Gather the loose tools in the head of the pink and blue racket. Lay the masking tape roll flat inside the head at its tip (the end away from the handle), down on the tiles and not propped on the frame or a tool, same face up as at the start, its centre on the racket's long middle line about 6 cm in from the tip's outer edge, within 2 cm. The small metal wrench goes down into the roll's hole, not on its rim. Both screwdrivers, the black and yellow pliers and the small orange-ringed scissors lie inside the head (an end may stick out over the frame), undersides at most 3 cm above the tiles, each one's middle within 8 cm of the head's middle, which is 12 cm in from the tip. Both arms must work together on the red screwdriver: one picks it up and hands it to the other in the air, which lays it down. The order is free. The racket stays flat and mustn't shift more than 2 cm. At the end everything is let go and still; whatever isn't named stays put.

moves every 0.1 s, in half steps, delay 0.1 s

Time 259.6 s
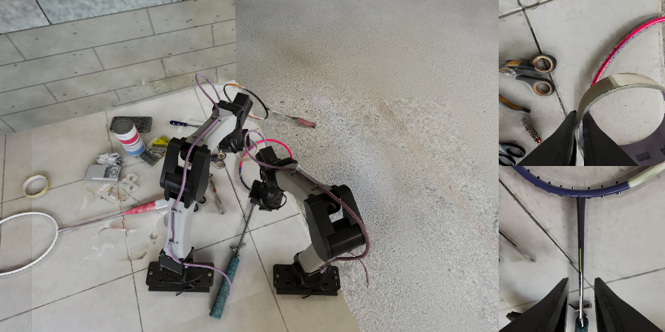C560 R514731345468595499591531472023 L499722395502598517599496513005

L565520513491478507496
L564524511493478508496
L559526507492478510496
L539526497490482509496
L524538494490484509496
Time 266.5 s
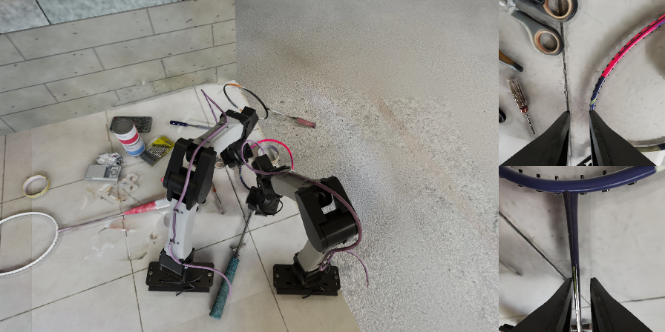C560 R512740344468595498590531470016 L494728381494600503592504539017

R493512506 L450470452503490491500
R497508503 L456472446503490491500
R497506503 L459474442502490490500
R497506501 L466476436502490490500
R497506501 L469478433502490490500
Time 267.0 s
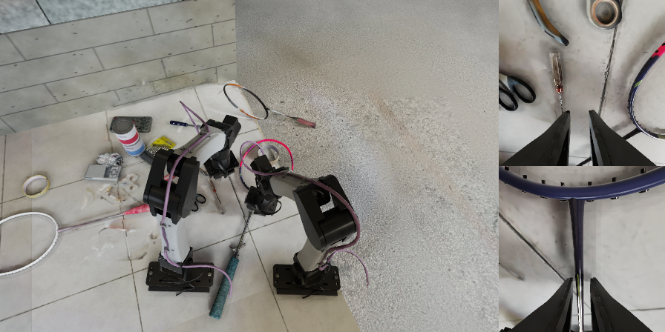C560 R511741345467594500590532470016 L483726367497600500589503546017

R498506499501500498485 L479480429503486492500
R498504499500500500485 L486482427505482493500
R500502500500500500495 L495484426507480494500
R501502498500500500495 L505486423507480494500
R501502498498500499495 L516488423506480496500
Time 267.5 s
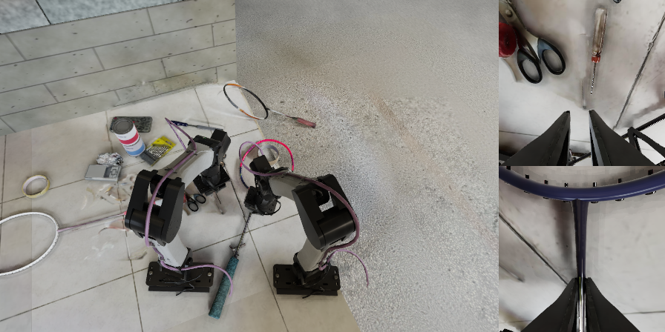C560 R510742345467594500590531471007 L478725351497600499584503554017

L522490423506478496500
R501498498 L525492422504478495500
R501494498 L526494422504476495500
R501492496 L529494421504476495500
R500490494498502499495 L528496419501474496500
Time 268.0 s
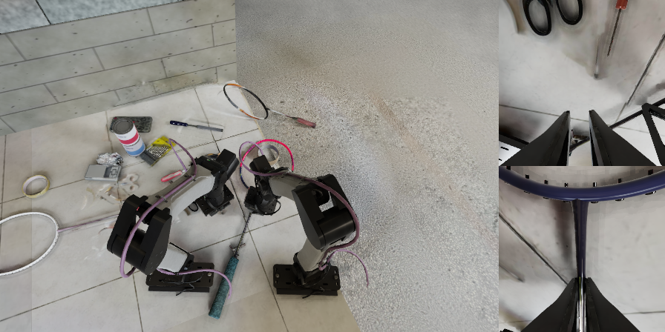C560 R510742345467594500590532471007 L483725337498600501580501560017

R498490493498504499495 L526498418499474497500
R499490491 L523500421499472497500
R501490492498506499495 L515500442498476499500
R501490492 L513504452498480499500
R503490492 L514508461498484499500
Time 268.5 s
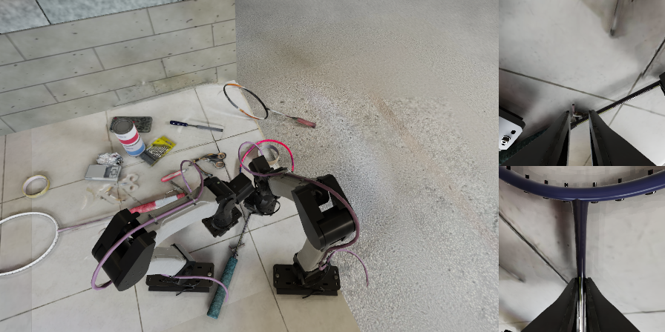C560 R510742345467595501590531469007 L489726323499600502573499568017

R503490492 L514510461499488497500
R503490492 L516508468500490496500
R502490494 L512504479501490496500
R500492496 L513502483501492496500
R498494499 L512504485501494496500
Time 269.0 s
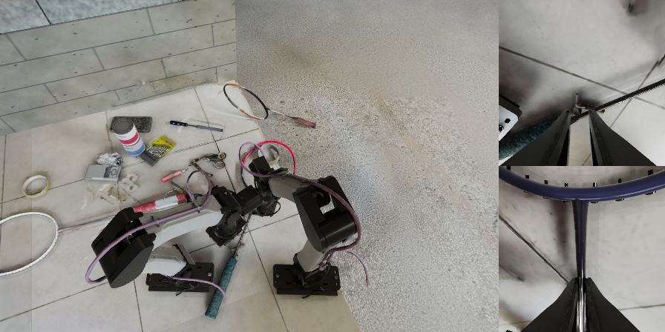C560 R511741344468595500590530467007 L492729317498600501571501571017

R497496501 L510506484
R497496503 L508508484
R497496503 L508508484
R497498503 L507506488
R497498503 L503502492
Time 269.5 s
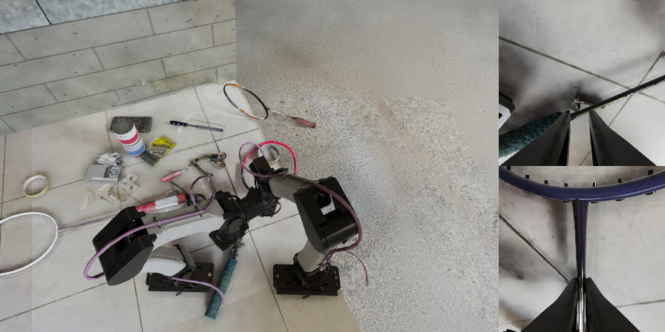C560 R511741344468595500590530467007 L494730315498600502570500571017

R497498503 L500500496
R497498503 L498500495
R497498503 L498500495
R497498503 L496500494
R497498503 L498498495
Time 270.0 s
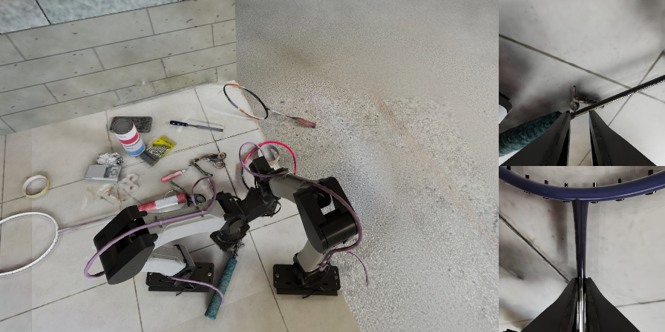C560 R511741344468595500590530467007 L495730315499600502570499572017

R497498503 L500498496
L500496496
L499496497
hold
hold
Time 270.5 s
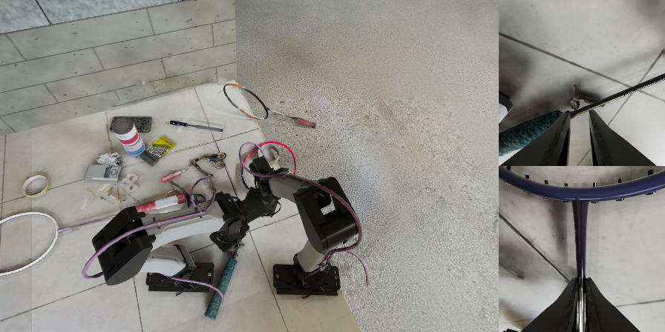C560 R511741343468595500589530467007 L495730315500600502569499572017

hold
hold
hold
hold
hold
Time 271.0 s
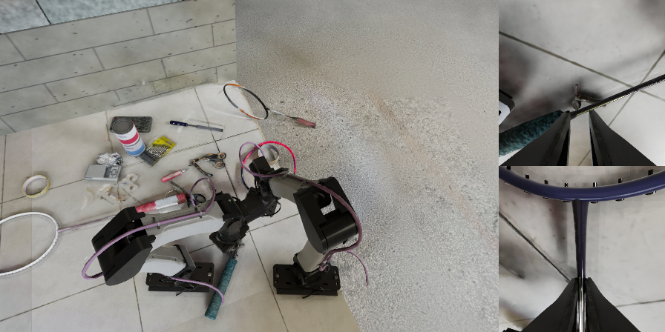C560 R510741343468595500590530467007 L494730314499600502569499572017

hold
L494512498500504500500
L488524498500506500500
L492542499501506498500
L503550503501506496500
L511550510503504492500
L515552512503502492500
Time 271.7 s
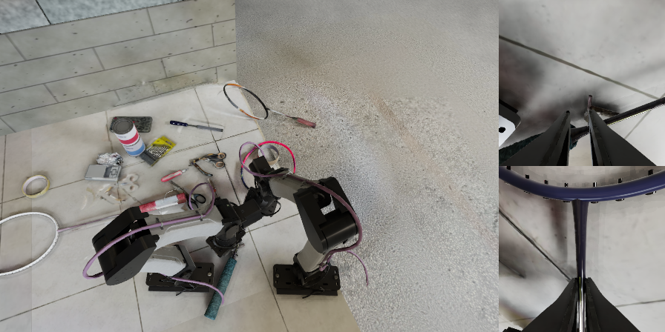C560 R510741344467595500589531467007 L491736312496600500571503570017

L517540513505502493500
L519530513505502493500
L517520513505500493500
L517518513505500493500
L519518513505502491500
L517518513505502493500
L517518513505502493500
L517518513505500493500
L519516513505500491500
L519516513505500491500
L519516513505500491483
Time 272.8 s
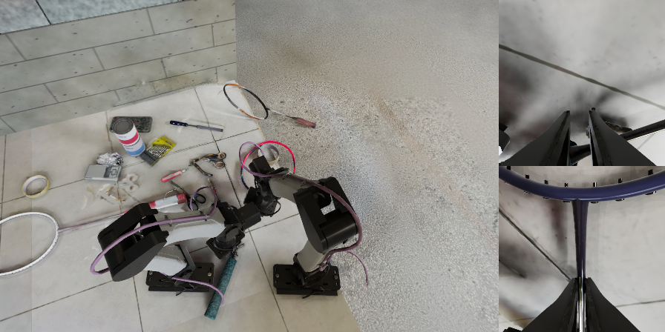C560 R510741344467595500589531467007 L490741312496600499571503570017

L517518513505500493483
L510518508504500495495
L503518503
L503518503
L503518503
L503518503
R497500501499498502495 L504518501
R496500500 L491518507
R493500502 L480518514
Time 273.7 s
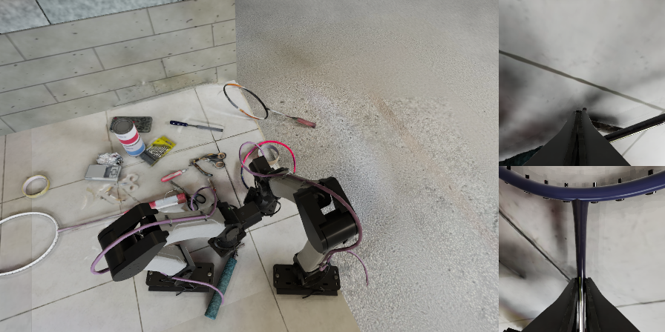C560 R510741344468595500590531468007 L492741314499600502571500570000

R496502499 L470518519
R497504497 L463518520
R497504497 L461518520504504508500
R497504497 L461516513503506510500
R497504497 L460516511502506511500
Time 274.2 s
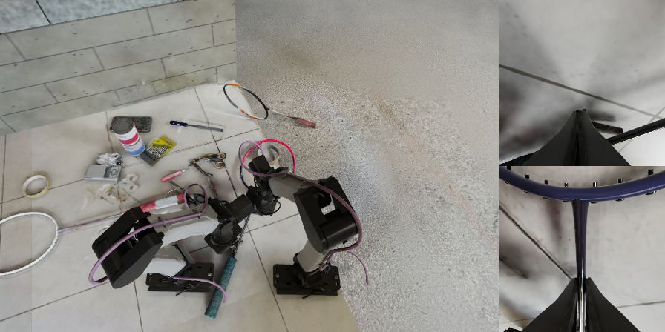C560 R510740344467595501590531468007 L490741316505600501570496571000

R497504497 L458516510502504511500
L457516508501504513500
L457516508501504513500
L464514506501504513500
L482504508502504505500
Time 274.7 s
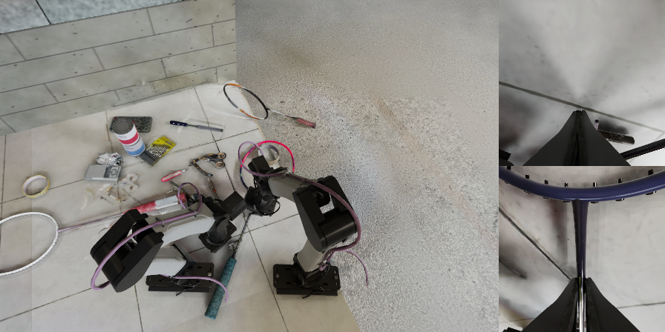C560 R510741344467595500590531468007 L485742317502600500571499571000

L491502507
L493502506
L493502506
L495502507
L496502505
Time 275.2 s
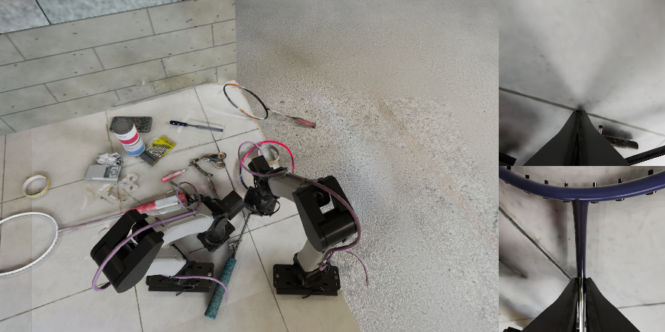C560 R509741344467594500590531468007 L484743318501600501572499570000

L499502504
hold
hold
hold
L501488503500500500517
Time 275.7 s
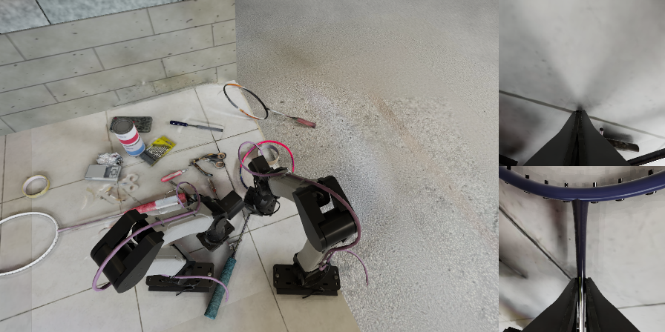C560 R509741344467594500590531468007 L483743318500600501572499569000

L502476501500500500517
L516458502500498500513
L532440505
L541442509
L538456501
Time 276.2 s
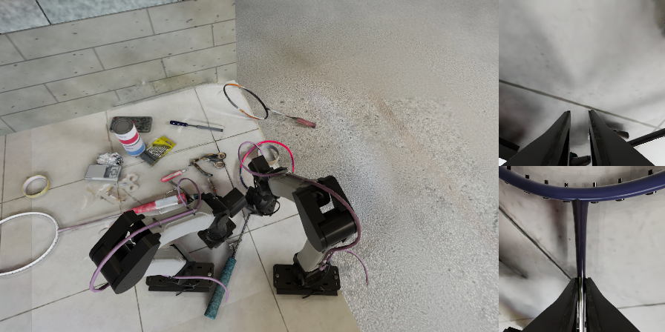C560 R509741344467594500590531468007 L486738319500600502572499569016

L519476494
L508486495497496503500
L503488497
L506488500
L508488501
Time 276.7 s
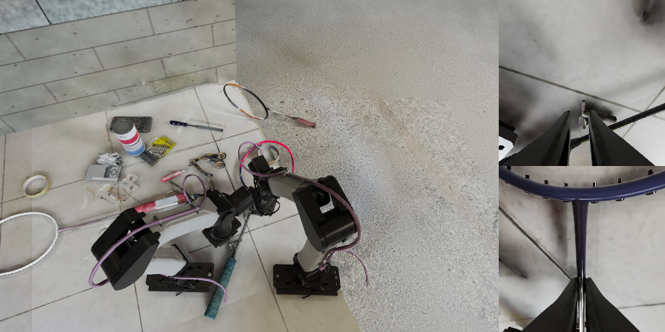C560 R509741344467594500590531468007 L488735319499600501572500569016

L510488502
L508490503
L504496501
hold
hold
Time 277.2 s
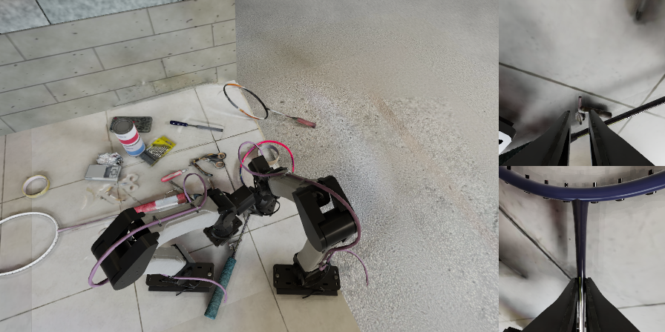C560 R509741344467594500590531468007 L489734319500600501572499570016

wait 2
L507510492500504500500
L514520486500506500500
L512530490
L506538496
L499540497
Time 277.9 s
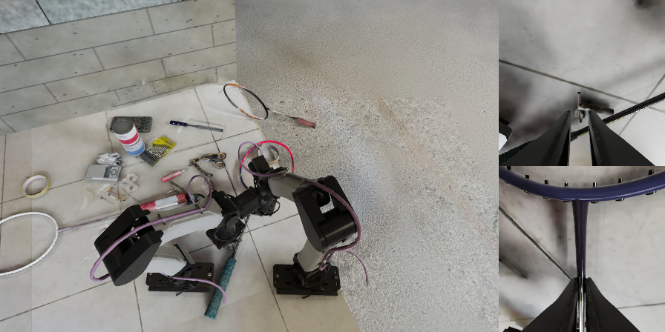C560 R509741344467594500590531468007 L491735318499600501574500568016

L498536499
L500530500
L500528500
L498526499
L497526497
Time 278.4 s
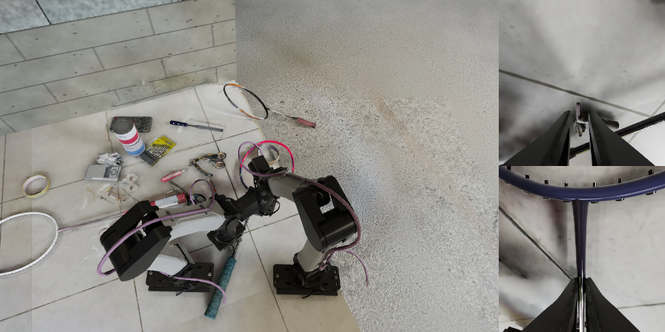C560 R509741344467594500590531468007 L491741318499600501573500568016

L497526497
L495524496
L493524495
L493524495
L493524495
L493524495
L493524495
L493524495
L493524495
L493524495500500500484
L493524495500500500484
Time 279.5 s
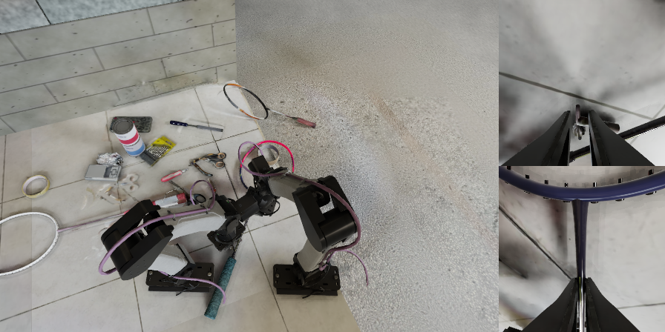C560 R509741344467594500590531468007 L492741318499600501573499568006

L490518492500500500494
L490518492
L488518491
L490518492
L490518492
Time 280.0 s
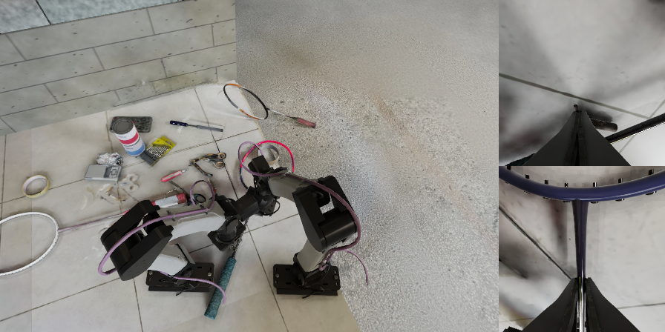C560 R509741344467594500590531468007 L492741318500600502573499568000

L490518492
L490518492
L488518491
L488518491
L488518491
L488518491
L488518491
L488518491
L488518491
L488518491
L488518491
L488518491
L494510493
L497500497
L490500498
L484502503
L475502504
L468502505
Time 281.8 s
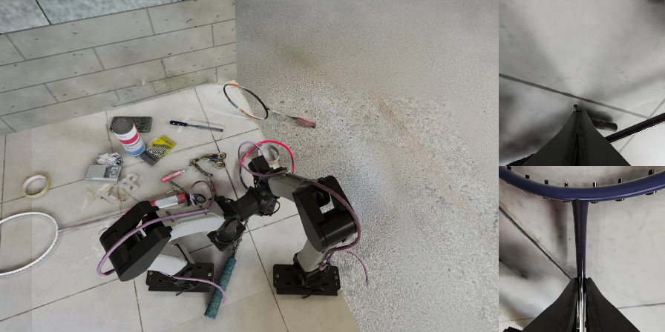C560 R509741344467594500590531468007 L492741319501600502573498568000

L472502500
L473502499497506503500
L473502499497506503500
L468502499497504503500
L469502497
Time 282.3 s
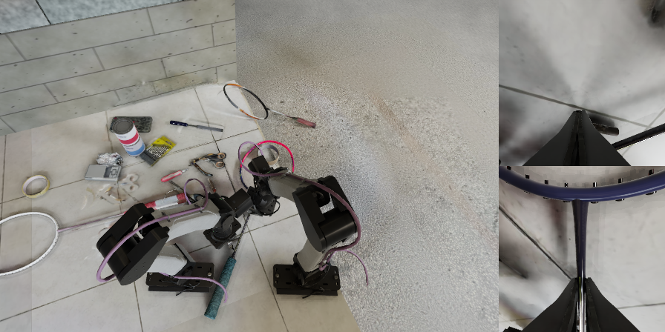C560 R509741344467594500590531468007 L488741320501600502572498569000

L470502495499504504500
L474502497499504504500
L479502494
L483502494
L485502494
